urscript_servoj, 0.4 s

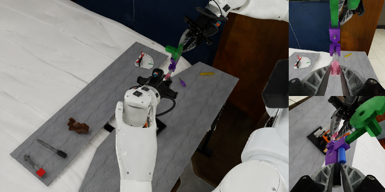R joints 28 -2 -18 -109 30 -21 61, 400 -221 432, 30 69 -65, 66 34 67, 14. L joints 45 -53 -40 -109 -46 34 -35, 393 -107 373, 9 -93 -36, -100 -9 -2, 14. Camera 108 450 1038, 36 -52 -78, -82 -57 0
servoj([0.4864, -0.0415, -0.3135, -1.9038, 0.5155, -0.3726, 1.0717]) # right
rq_move(211) # right
servoj([0.7770, -0.9322, -0.7032, -1.9047, -0.8012, 0.5971, -0.6061]) # left
rq_move(212) # left

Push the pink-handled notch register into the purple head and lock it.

servoj([0.4866, -0.0412, -0.3132, -1.9035, 0.5163, -0.3731, 1.0715]) # right
rq_move(255) # right
servoj([0.7635, -0.9554, -0.6987, -1.8979, -0.8003, 0.6153, -0.5951]) # left
rq_move(255) # left
